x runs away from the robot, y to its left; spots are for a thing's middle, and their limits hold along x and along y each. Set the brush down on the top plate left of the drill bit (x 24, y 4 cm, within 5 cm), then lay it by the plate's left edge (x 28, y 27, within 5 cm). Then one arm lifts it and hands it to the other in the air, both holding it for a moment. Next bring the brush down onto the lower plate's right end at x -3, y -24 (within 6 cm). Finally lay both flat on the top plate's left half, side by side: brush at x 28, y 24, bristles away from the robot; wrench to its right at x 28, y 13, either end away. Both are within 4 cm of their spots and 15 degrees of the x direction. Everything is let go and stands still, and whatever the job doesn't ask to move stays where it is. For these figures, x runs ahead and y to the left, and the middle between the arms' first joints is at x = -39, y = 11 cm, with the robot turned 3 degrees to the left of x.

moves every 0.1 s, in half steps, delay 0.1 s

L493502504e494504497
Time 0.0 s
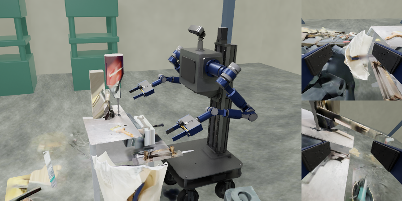C520 R459687791412536469458471586086e588671852 L529687603413537468466501594086e663673651

L475514513505506497500e477514483
L448520525509514495500e455528465
L423522538508518494500e431536450
L409518550507524492500e414538439
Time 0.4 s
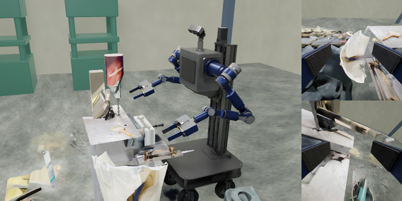C520 R459687791412536469458471586086e588671852 L521689607411539475472498596086e656677646

L401512561506532490500e398532427
L399506569505538488500e386522420
L406498570499540485500e378510418
L417492566493542483500e378496418
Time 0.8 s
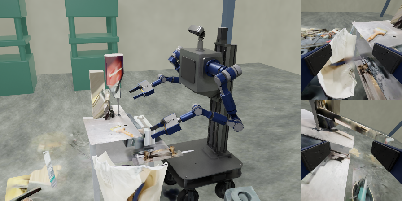C520 R459687791412536469458471586086e588671852 L500691621411547499497496600086e634682631

L433486558491542482500e382480417
L452480546489538483500e395470424
L466478534485534485500e410464437
L478480523486528487500e427464448
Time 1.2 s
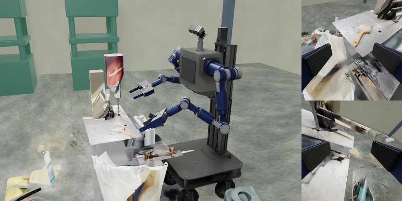C520 R459687791412536469458471586086e588671852 L486687634421558521527502596086e611679615

L489486513490520489500e448468462
L497494506495512494500e473482478
Le491494491
L502504499
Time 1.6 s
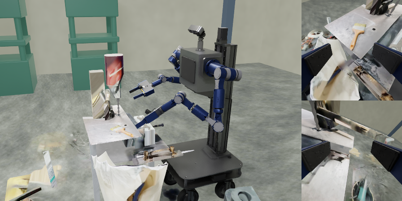C520 R459687791412536469458471586086e588671852 L484684637427563527540507592086e600673607

L502506499
L502506499
L504506498
L502504499
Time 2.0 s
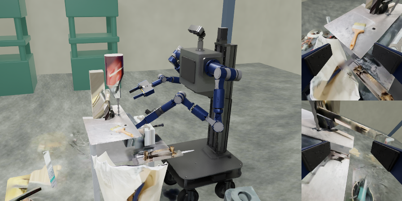C520 R459687791412536469458471586086e588671852 L484684637428564527540506591086e600673607

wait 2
L496502500e495498498
L484510504500504496500e480494501
L467518511499510494500e458488506
L453522518498512492500e443484507
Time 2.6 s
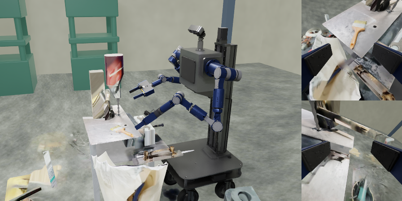C520 R459687791412536469458471586086e588671852 L482687636430566528542506590086e597672607

L444522523497514490500e430476509
L441516529497518490500e422468511
L441510533498520492500e421462512
L443504534500520491500e422456514
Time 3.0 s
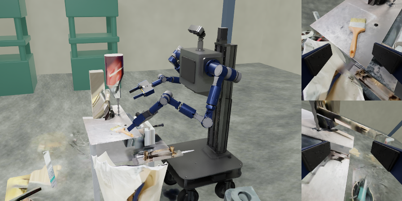C520 R459687791412536469458471586086e588671852 L470692642439572535554505584086e582666609

L449498536500518491500e426452514
L455490535499516494500e435452514
L466490529499514494500e447456515
L475490522500512496500e461466512
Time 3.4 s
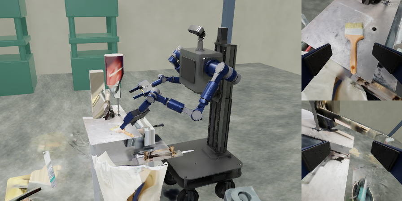C520 R459687791412536469458471586086e588671852 L460693649449576541564502576086e568657612

L487492514499506498500e479480507
L497496506e494494501
L498500501
hold
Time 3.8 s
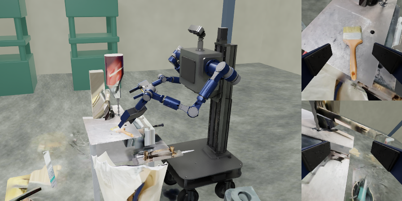C520 R459687791412536469458471586086e588671852 L458692651452577543568501574086e563653613

hold
hold
L497522506500500500468
L495540512500500500468
L495538512502500499489
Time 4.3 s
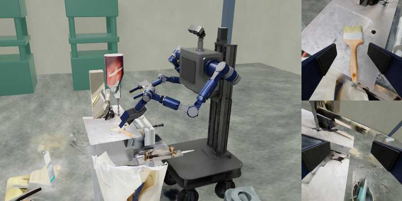C520 R459687791412536469458471586086e588671852 L457694652452577543568501574062e563653614

L497522506
L499516503
L498520501
L498520501
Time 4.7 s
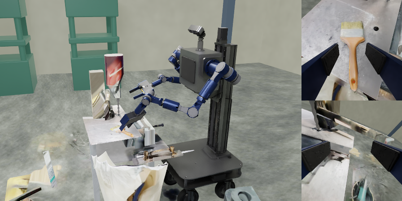C520 R459687791412536469458471586086e588671852 L456700653452577543568501574055e563654616

L501516502
L501514502
L498512501
L498510501
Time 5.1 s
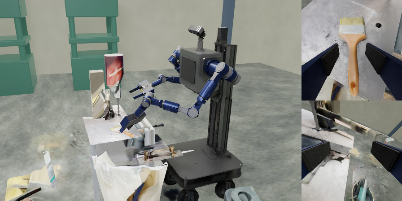C520 R459687791412536469458471586086e588671852 L456703653452576543568500574055e564655616

L500510500
L500510500
L500506500
hold
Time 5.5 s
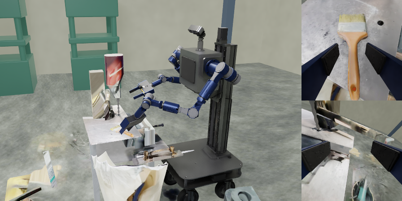C520 R459687791412536469458471586086e588671852 L456705653452576543568500574055e564656617

hold
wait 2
L500500500498500501460
L500500500500500500460
L500500500500500500469
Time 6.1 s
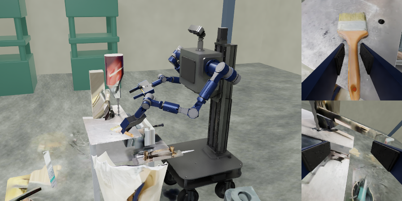C520 R459687791412536469458471586086e588671852 L456706653452577543568501574028e564656617

L500500500500500500477
L500500500500500500477
L500500500500500500477
L495474512
L492446523
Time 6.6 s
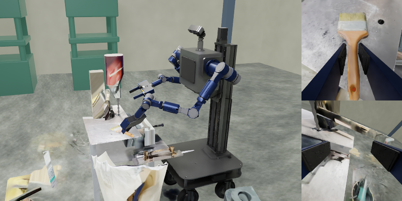C520 R459687791412536469458471586086e588671852 L457705654453577543568500574024e564656617

L493458517
L495480507
L499494503
hold
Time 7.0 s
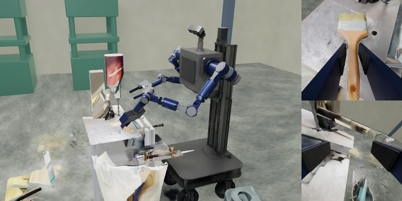C520 R459687791412536469458471586086e588671852 L455698657452576543568501574024e562654618

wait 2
L490500523500484500490
L480500547500468500490
L479500559499466503490
L478500557498464501490
